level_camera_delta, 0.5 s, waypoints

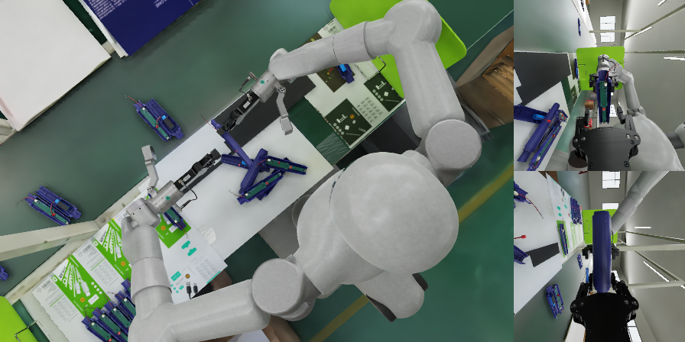R -93 1055 185, -69 5 -73, -2 -100 -4, 37. L -118 1058 116, 75 2 66, 1 -100 2, 60. Camera 1274, 0 100 7, 100 0 0

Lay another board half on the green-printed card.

R500500500500500500463 L542497535499502505501
